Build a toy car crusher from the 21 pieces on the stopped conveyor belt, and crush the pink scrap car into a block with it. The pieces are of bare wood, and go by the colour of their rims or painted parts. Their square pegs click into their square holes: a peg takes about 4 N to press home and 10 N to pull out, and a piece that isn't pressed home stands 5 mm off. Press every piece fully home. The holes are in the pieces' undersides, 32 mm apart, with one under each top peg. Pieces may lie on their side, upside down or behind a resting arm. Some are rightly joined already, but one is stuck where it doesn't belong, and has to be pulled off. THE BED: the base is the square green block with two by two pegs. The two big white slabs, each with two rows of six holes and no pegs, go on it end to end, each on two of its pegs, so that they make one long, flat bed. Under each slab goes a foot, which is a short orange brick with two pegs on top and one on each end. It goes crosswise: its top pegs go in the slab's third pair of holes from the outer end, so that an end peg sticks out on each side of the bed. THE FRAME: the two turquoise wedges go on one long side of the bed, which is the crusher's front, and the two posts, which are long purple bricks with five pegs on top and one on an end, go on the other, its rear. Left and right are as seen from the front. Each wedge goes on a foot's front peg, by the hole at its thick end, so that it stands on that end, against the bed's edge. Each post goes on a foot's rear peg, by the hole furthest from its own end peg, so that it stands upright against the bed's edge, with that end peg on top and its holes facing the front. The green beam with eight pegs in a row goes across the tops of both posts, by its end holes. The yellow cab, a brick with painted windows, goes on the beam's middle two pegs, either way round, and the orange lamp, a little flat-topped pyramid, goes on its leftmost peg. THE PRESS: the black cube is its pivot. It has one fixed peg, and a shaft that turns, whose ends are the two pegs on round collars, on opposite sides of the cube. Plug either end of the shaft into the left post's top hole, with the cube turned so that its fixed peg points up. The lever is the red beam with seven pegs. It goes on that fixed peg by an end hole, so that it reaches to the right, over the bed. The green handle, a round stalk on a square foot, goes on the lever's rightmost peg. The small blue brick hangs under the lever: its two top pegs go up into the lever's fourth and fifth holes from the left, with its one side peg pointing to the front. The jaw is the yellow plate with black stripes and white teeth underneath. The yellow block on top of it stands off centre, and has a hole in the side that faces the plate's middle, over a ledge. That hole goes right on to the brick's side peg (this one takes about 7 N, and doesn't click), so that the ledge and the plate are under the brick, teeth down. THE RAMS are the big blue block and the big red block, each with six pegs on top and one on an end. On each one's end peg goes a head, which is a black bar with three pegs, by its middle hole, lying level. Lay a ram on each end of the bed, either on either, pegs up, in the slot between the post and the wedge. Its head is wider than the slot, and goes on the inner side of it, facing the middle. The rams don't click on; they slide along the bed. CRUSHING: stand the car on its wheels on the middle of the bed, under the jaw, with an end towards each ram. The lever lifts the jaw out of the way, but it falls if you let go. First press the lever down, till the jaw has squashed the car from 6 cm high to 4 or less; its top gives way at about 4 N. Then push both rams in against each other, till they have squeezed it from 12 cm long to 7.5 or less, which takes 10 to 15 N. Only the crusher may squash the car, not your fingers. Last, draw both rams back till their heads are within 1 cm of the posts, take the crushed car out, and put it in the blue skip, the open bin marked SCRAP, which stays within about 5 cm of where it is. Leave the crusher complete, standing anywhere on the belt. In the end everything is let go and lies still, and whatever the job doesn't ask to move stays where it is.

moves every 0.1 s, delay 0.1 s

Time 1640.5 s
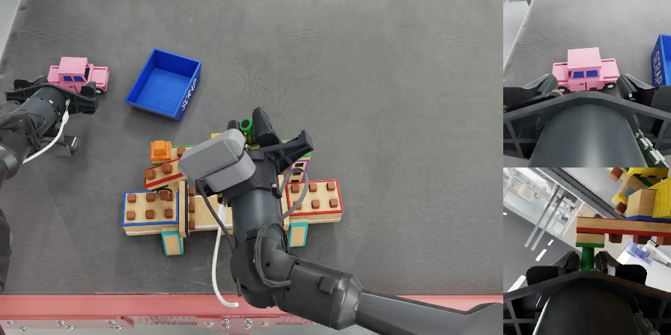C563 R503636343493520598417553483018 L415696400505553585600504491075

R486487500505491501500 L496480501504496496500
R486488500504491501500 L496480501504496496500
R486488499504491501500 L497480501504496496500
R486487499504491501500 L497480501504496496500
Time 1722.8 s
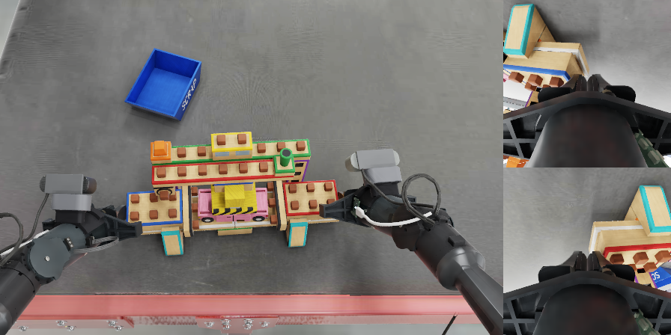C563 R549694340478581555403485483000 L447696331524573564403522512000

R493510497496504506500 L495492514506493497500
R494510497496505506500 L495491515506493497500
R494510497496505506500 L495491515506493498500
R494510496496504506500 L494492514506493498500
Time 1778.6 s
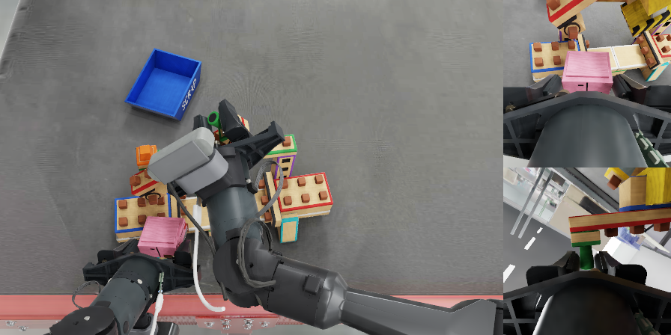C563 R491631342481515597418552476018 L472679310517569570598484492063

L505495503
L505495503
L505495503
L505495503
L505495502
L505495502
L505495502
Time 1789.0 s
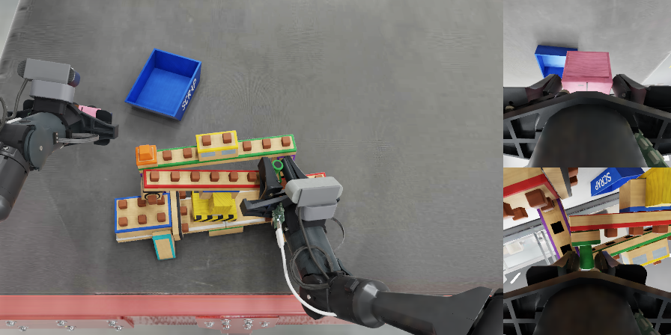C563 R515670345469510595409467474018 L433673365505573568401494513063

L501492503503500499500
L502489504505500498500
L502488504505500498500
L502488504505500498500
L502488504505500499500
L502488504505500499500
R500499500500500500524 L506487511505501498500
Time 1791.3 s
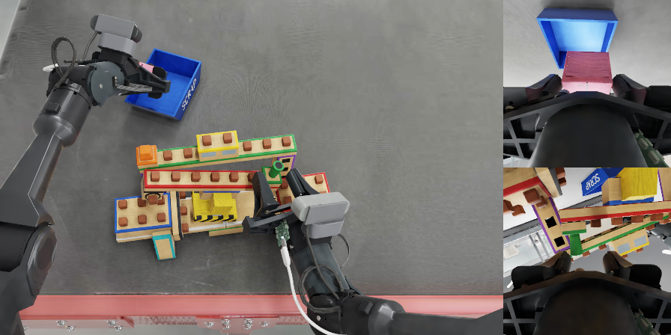C563 R515667337465509593412463471041 L454683398520570568404499529063

R523493492500504503500 L515485514508502496500
R522494492500504503500 L512481512509501496500
R522495493499504504500 L510476511510501496500
R522496493499504503500 L509473510510500496500
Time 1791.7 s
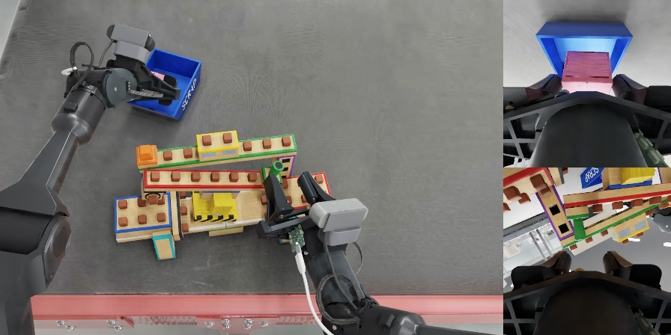C563 R519663334465506594414459471041 L457693401521573565405500531063

R522497493499504503500 L508470509510500496500
R522497494499503503500 L508469508510500496500
R522498494499503503500 L507466508510500496500
R521499494499503503500 L506465508510500496500
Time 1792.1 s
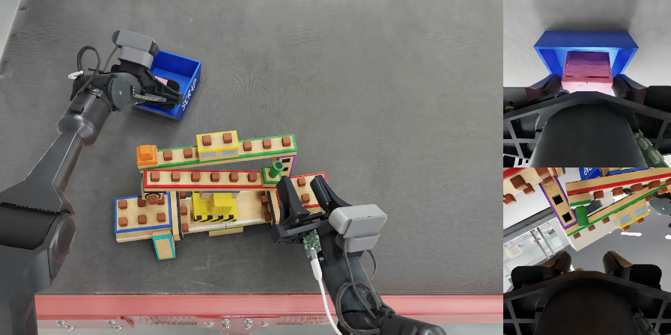C563 R524659330465504594416454471041 L458697401521574564405500532063

R521499494499503503500 L506463508510500496500
R522500495499503503500 L506460508511500496500
R522501495499503504500 L506460507511500496517
R521501495499503504500 L506460507510500496517
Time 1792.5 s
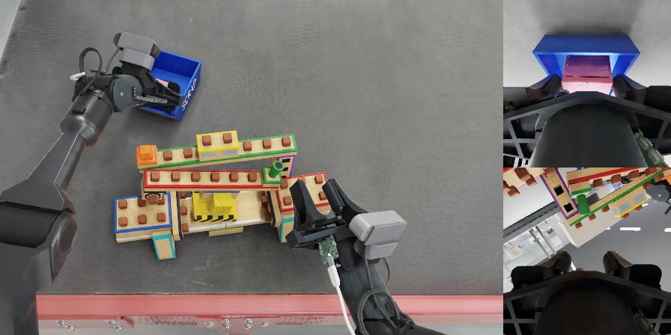C563 R529657328465501594419450470041 L458699401521574564405500532067

R520501494499503503500 L505462506510500496510
R519501494500502502500 L505463505509501496500
R519502495500502502500 L504457502509500496500
R519503495499502502500 L503450501510500496500
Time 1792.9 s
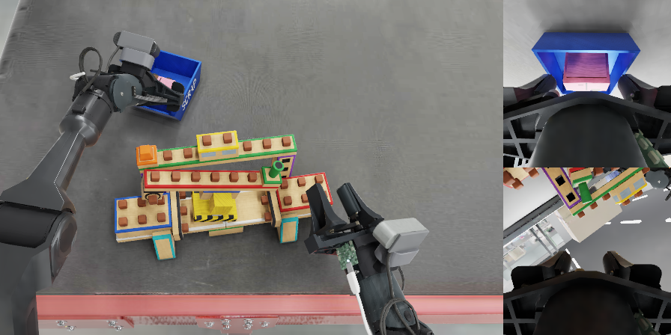C563 R535654325466498594423444470041 L458698402521574564405500532080

R516504495499502502500 L499441496511499495500
R514505496 L494432491511499496500
R510507499 L487429485511498496500
R506508501498502498500 L481429482510496496500
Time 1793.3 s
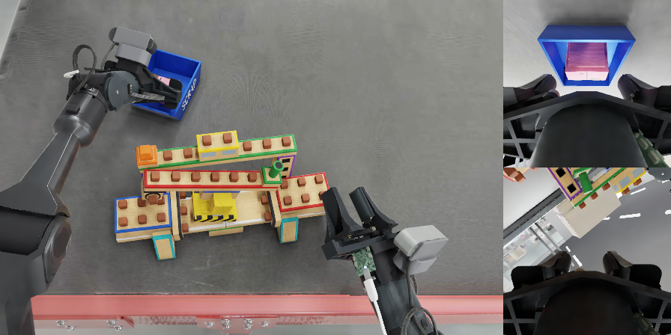C563 R538652323466495594425441469041 L457692399521572566405499532080

R504510502498502497500 L486442486509497497500
R504510503498502497500 L483448483508496497500
R504510503498502497500 L479451478508495498500
R504509503498502497500 L481453479507495498500
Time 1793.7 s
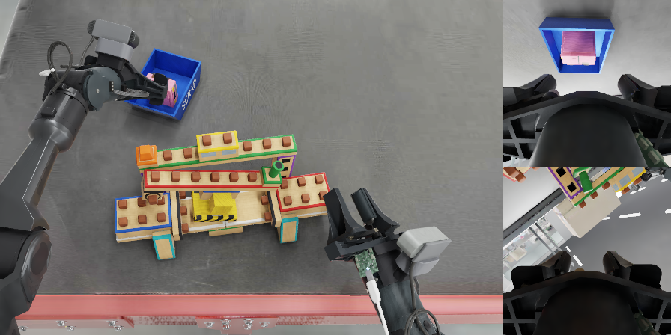C563 R538652323466495594426441469041 L451682394519571568404498528080

R504509503498502497500 L479454477508495498500
R504509503498503497500 L477456474507495498500
R503509503498503497500 L478461474507495498500
R504509503498503497500 L477464473507494499500
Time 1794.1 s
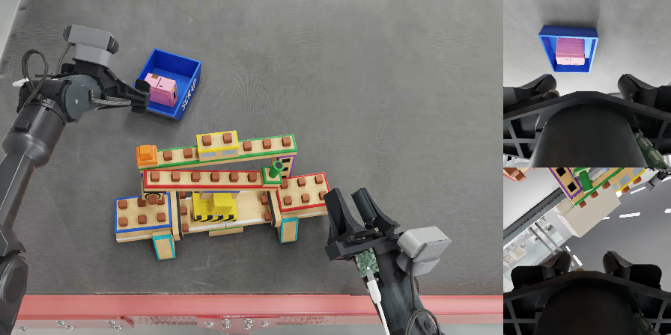C563 R538652323465495594426441469041 L444676385514571569403497523080

R505509504498503497500 L476467470506494499500
R505509504498503497500 L477471472506494499500
R504509504498503497500 L479474473506494499500
R504509503498502497500 L481478475506495499500
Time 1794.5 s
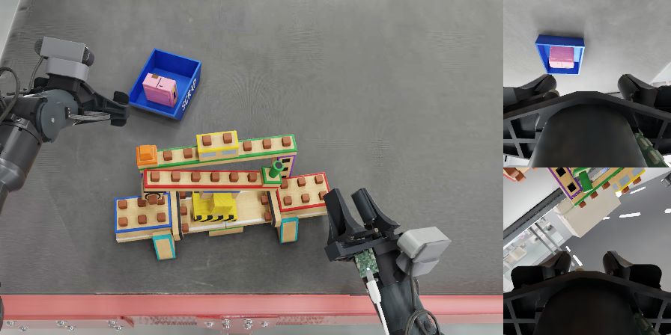C563 R538652323466495594426441469041 L437672374509572569402495517080

R504509503498502497500 L484480478505496499500
R504509503498502497500 L487481484506497499500
R503509503498502497500 L491482487506497499500
R503509503498502497500 L493485489506497499500
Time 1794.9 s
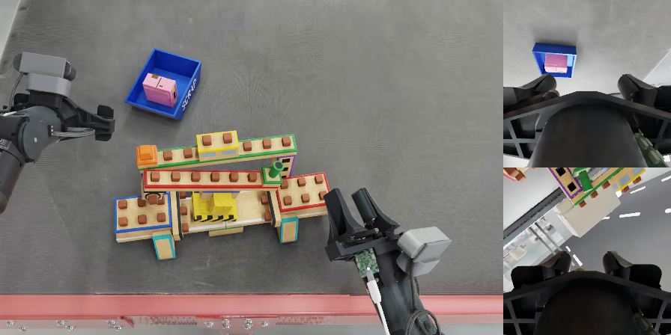C563 R538652323466495594426441469041 L431670366505572569401494513080

R503509503498502497500 L494485492506498499500
R503510503498502497500 L495485495506498498500
R503510503498502497500 L495484496506498498500
R503509503498502497500 L496485496506499499500
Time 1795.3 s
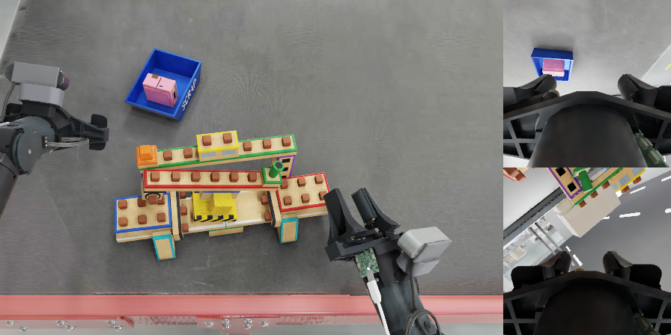C563 R538652323466495594426441469041 L429671362503573568401494511080

R503509504498503497500 L496486496506499499500
R503509504498503497500 L497486498506499499500
R504509504498503497500 L498485500506499499500
R504509504498503497500 L500485502506499498500
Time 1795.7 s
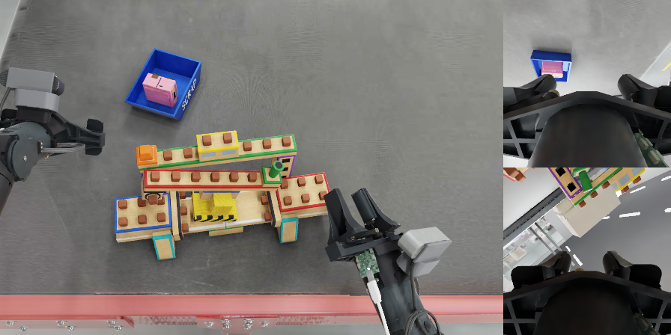C563 R538652323466495594426440469041 L428670360502573568401494510080

R504509504498503496500 L500486503506499498500
R504509504498503496500 L501486503506500498500
R504509504498503497500 L501486503506500498500
R504509504498503497500 L501486503506500499500
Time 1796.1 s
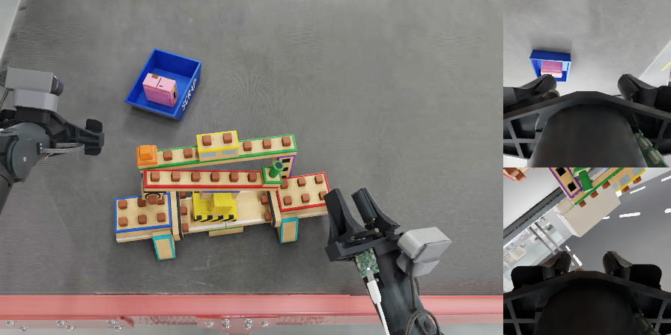C563 R538652323466495594425441469041 L428670360502573568401494509080

R504509504498503497500 L501486503506500499500
R504509504498503497500 L501486504506500499500
R504509504498503497500 L502486504506500498500
R504509504498503497500 L502486503506500498500
R504508503498502497500 L502486503506500498500
R503506502 L501486504506500498500
R502504502 L501486504506500499500
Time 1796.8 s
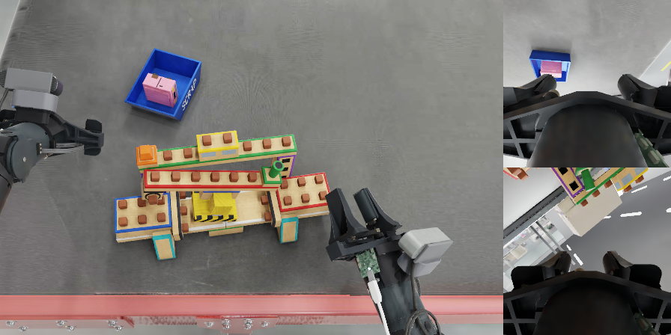C563 R539652323467495594425441470041 L428670360501573568401493509080

R500504501 L501486504506500499500
R499504501 L502486504506500498500
R498504500 L502486504506500498500
R498504500 L502486504506500498500
R498504500 L502486504506500498500
R499504501 L502486504506500498500
R499504501 L502486504506500499500
R499504500 L502486504506500498500
R499504500 L502486504506500498500
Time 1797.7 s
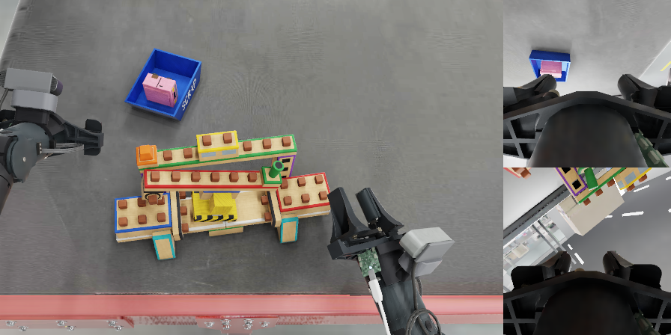C563 R540653324468495595424441471041 L428670360501573568401494509080

R498504500 L502486504506500498500
R498504501 L502486504506501499500
R498504501 L502486504506500499500
R499503500 L502486504506500499500
R498503500 L502486504506500499500
R498503500 L502486504506501498500
R498504500 L503486503506501498500
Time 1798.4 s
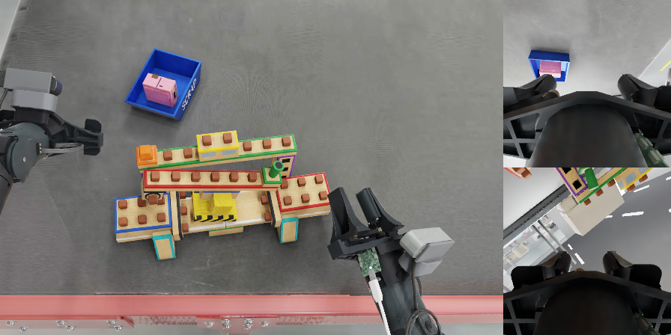C563 R540653324468495595424441471041 L427670360501573568401493508080

R498504501 L502486504506501499500
R498504501 L502486504506500498500
R498503500 L503486504506500498500
